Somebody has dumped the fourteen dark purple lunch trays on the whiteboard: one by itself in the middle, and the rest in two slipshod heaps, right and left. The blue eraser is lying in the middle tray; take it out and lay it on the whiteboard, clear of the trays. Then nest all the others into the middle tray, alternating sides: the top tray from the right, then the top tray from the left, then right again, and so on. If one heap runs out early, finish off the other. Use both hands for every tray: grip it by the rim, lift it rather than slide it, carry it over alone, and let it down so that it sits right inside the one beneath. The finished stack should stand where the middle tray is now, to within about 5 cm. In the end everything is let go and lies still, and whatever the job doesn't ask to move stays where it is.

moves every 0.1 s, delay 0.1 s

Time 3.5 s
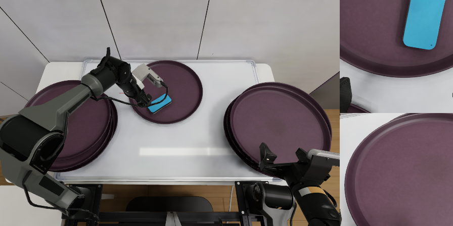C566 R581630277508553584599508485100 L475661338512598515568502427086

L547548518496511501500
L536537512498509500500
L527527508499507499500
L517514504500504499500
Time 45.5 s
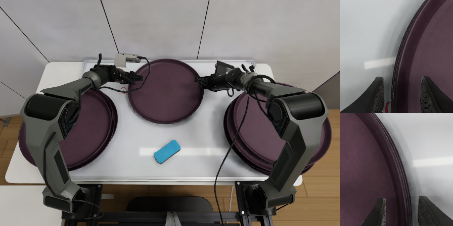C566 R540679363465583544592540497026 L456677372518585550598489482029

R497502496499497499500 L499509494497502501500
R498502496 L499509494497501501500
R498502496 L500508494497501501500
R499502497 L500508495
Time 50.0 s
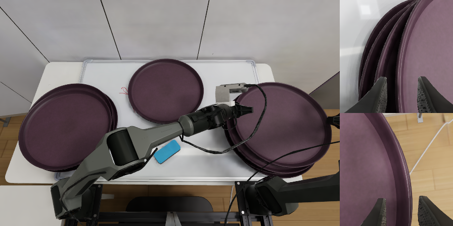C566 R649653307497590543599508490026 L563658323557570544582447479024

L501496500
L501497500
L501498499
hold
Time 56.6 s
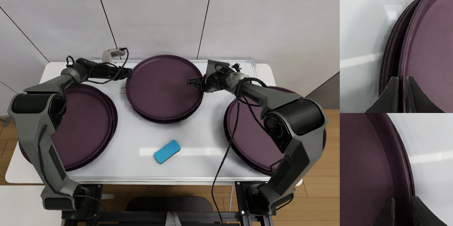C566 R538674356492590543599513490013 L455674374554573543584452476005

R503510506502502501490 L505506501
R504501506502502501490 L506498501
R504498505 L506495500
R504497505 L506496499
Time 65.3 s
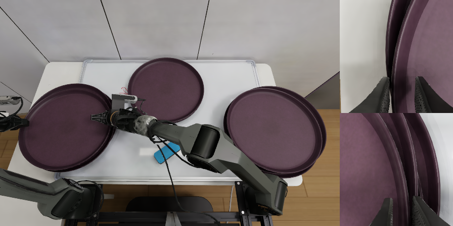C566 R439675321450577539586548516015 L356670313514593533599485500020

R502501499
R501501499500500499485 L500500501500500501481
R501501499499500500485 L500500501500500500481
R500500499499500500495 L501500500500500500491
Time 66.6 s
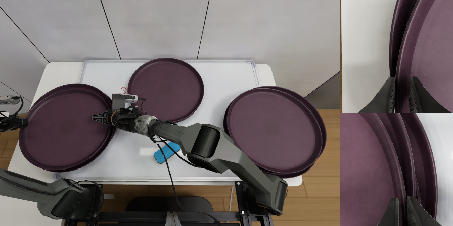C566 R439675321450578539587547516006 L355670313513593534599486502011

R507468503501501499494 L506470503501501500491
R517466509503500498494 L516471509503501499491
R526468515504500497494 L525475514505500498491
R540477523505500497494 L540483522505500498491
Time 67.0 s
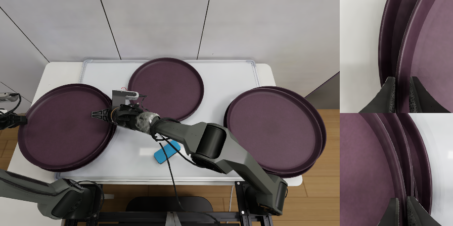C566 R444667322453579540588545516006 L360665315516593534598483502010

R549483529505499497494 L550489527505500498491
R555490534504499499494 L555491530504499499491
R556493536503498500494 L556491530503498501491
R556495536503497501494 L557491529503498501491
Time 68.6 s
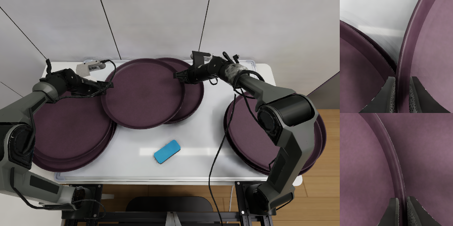C566 R517664361452580537588542524006 L434664347516592537597479510010

R551497534503498500494 L553492532504499501491
R540504528503498500494 L542499527504499501491
R531510522 L533505523504500501491
R518518516 L518513517504500502491
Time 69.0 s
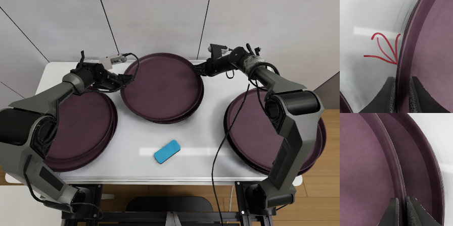C566 R534666370452580536587542526006 L451666354516592537597479512010

R508523512 L508519514504501502491
R502520510503500501494 L502517512505501501491
R500516508503500500494 L500514511505501501491
R499507507 L499505509505501501491
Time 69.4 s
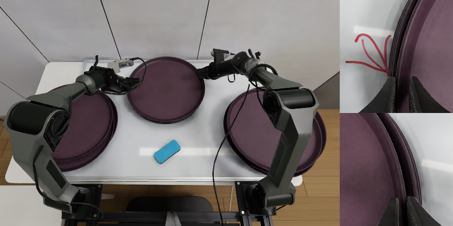C566 R537676372451580535587542526006 L454675356515592536597479513010

R499500506503500500494 L499497509505501501491
R500497505 L499494509504502501491
R500497505 L499494508504502501492
R500497505 L499494508504502501492
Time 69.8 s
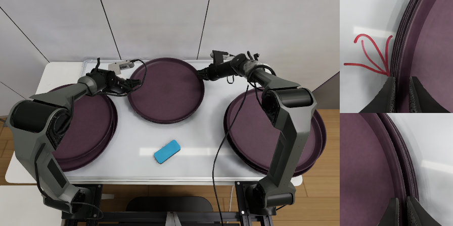C566 R537677373451579536587542526006 L454676356515592537597479513010

R499497505 L499494508504502501492
R499497505 L499494507504502501492
R500497504 L499494506503501501492
R500498503 L500495505
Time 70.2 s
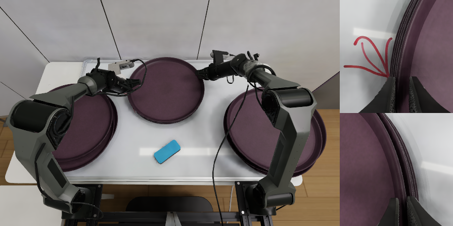C566 R537676373451579537587542527006 L454676357515591538597479513010

R500498502 L500495504
L500496503
L500497502
L500498501
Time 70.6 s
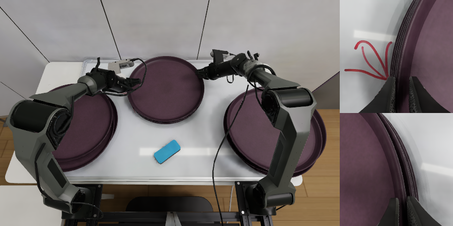C566 R537676374451579537587542527006 L454676358514591539597479512010

L500498501
hold
R500500500500501500520 L500499500500501500520
R500500500500501500520 L500499500500501500520
R500501500500500500514 L500500500500499499514
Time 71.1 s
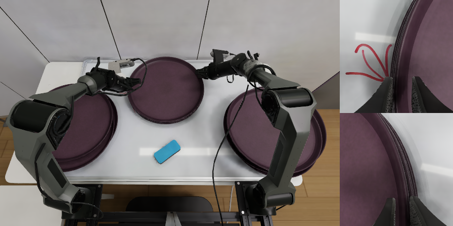C566 R537676374451578538587542527018 L454675359514590540598481508021

L500503497498496498500
R499501498 L500505496497495498500
R499501498 L500505496497496498500
R499501498 L500505496498497499500
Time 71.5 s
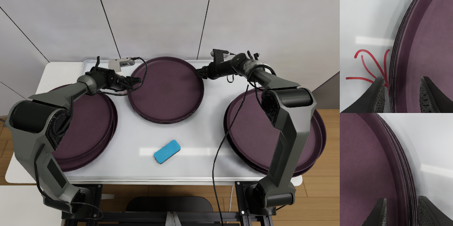C566 R537676374451578538587541526025 L454674359514590542598481508028

R499501498 L500504496
R499501498 L499504496
L499504497
L499503498
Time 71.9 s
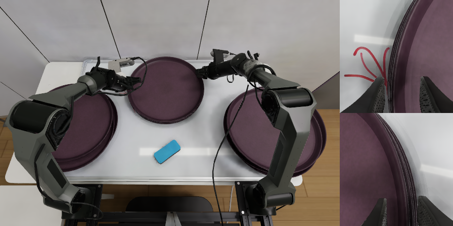C566 R537676374451578538587541527025 L455674359514590541597480510028

L499502499
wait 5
R501490499 L500492499
R502481498 L499484498
R504463497 L499467496
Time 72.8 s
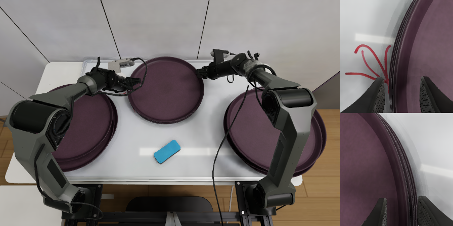C566 R537675374451578538587542527025 L454675358514591540598481510028

R507450495500501499500 L500449497501501499500
R518448490500502498500 L509443496502501498500
R528453484500503498500 L517446493503502498500
R544471473499505497500 L537460485503503497500
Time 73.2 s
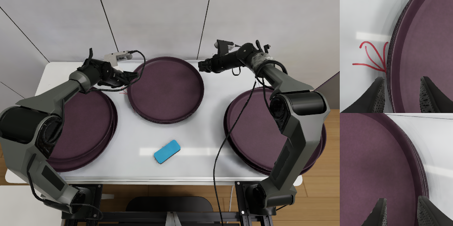C566 R539659371451578538587542527025 L455662356514591540598481510028

R559487464497506496500 L552471481503504496500
R567499459496508494500 L562482478503505495500
R570504456497508493500 L566488478504506494500
R569504456497508493500 L567490479505506494500
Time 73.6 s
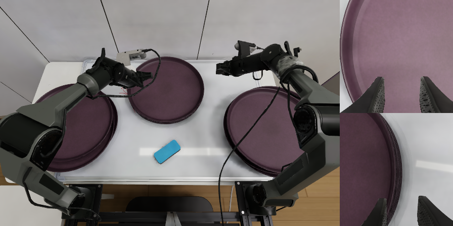C566 R556653359456581539590540520025 L472655350519590540597477504028

R569504456498508492500 L568490480506507493500
R569504456497509492500 L569491481507507492500
R569504455497509492500 L570493481507508492500
R569504454496509492500 L571493482506508492500
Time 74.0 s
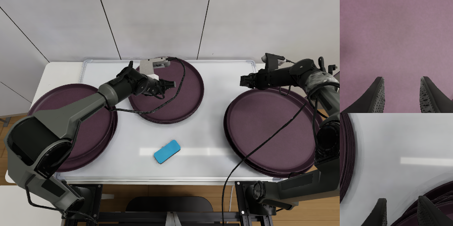C566 R578653345466584542594533509025 L494654341528586542596472494028

R569504453496509492500 L571492482506508491500
R568504452496509492500 L570491482506507491500
R567504452496509492500 L570491481506507491500
R567503452496508493500 L571491480506507492500
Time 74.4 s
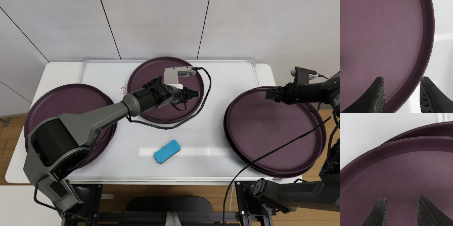C566 R604653329479588543597525495025 L519654333539582543592465483028

R567503451496507494500 L571491480505507493500
R567503450497505494500 L571491480505506493500
R566502451497504495500 L569493479504505494500
R562504455497503496500 L561499480503503496500
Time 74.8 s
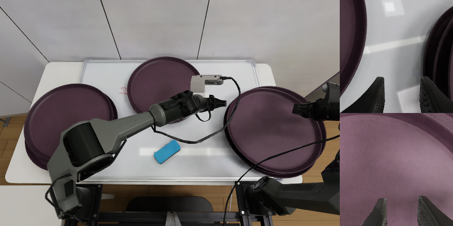C566 R623653315487590543597520488025 L540653327547577544588460475028

R557508459497502497500 L554505482501501497500
R541512469 L537510488
R529515478 L522512494
R515512487 L509507499
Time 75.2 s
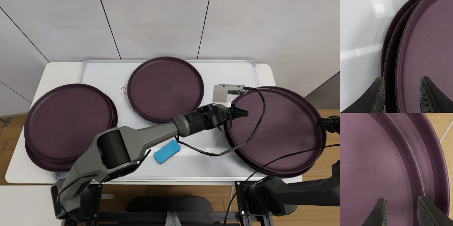C566 R640655303492590542598516485025 L557657320550575543587458472028

R508508493 L504500502
R505504496 L503495502
R504503497 L503493501
R504503497 L502494501
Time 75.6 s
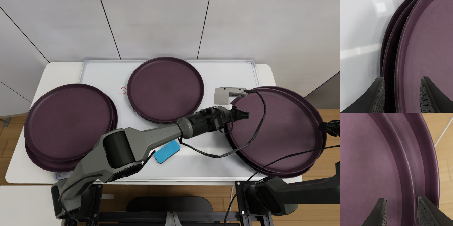C566 R641656302491591541598516486025 L558659320549576543587459473028

R504503497 L502494501
R503502498 L502494501
R502501499 L502495500
L501497500
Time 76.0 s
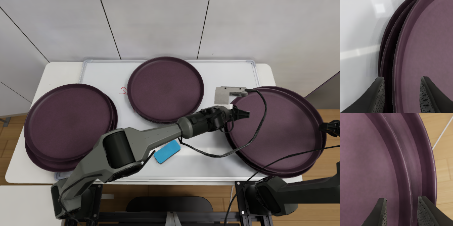C566 R642657301491591541598516485025 L558658321550575544587458473028

hold
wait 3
R501506501 L502506502
R501511502 L504510503
R501514503 L505513504501501501500
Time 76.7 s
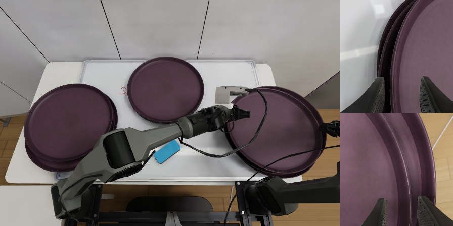C566 R642658301491591541597517485025 L559658321550575544587458473028

R501512503 L504512503
R501510503 L504509503
R500509504 L504508503
R499510505 L505507503
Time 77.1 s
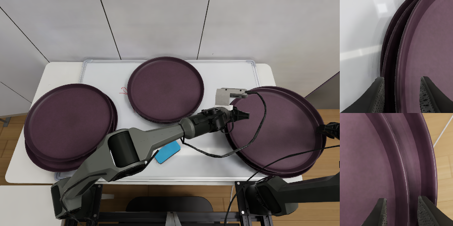C566 R643661301490591540597517485025 L559662321548576544587460472028

R499510505 L505508503
R499510505 L505508504
R499507505 L505505503
R499505505 L504503503
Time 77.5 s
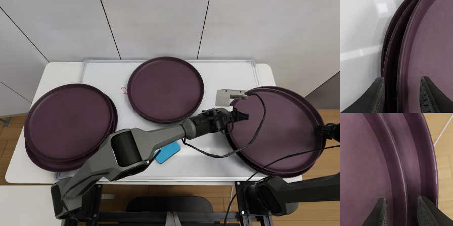C566 R643664301490591540597517485025 L560665322548576544588461472028

R499503505501500500493 L503501503500500498487
R498502504501500500493 L502500503500500498487
R498501504 L502500503500500498493
R498501504 L502500502
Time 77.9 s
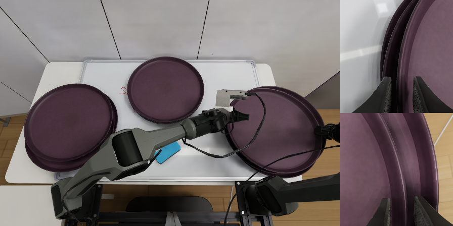C566 R643665301490591540597517485019 L560665322549575544587460472016

R499501503 L501500502
R499501502 L500501502
R500500501500500500481 L500502501500499500485
R500500501500500500481 L499502500500499500485
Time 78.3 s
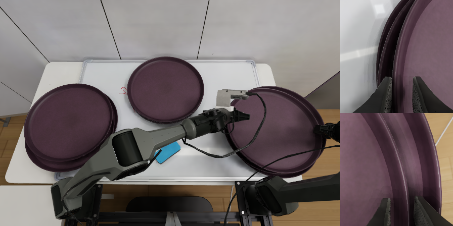C566 R643665302491591540597517485015 L561665322550575544587459472011

R499500501500500500490 L500500500500500500495
R500500500500500500490 L500500499501502501495
R499500500500500500490
hold
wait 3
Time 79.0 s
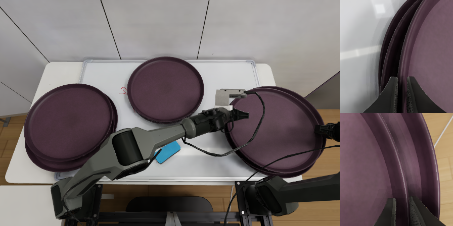C566 R643665302491591541597517484011 L561665323550575544587458474006

hold
hold
hold
L500500498
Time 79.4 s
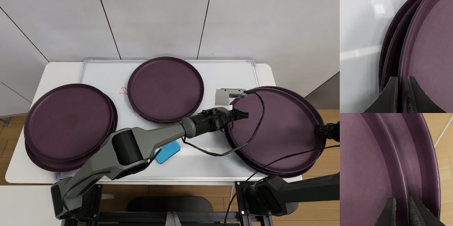C566 R643665302491591541597517484011 L560665323550575544587458473006

L500500498
L500500498
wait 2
L501500498
R500492500 L501493498
R500485500 L500486498
R498477502 L497477500
R495469504501500500490 L494468502501500500496
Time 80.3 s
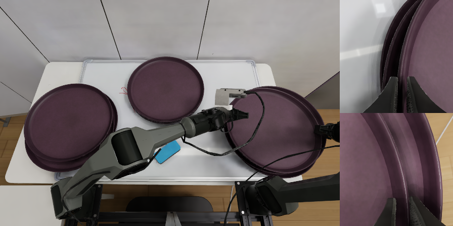C566 R642664301490591540597518484011 L560664323549576543587459473006

R484469512503500500490 L483467510503500500496
R474474518505500500490 L473470516504500500496
R460483525504500500490 L459480524504500500496
R451490529504501500490 L451487530504501500496
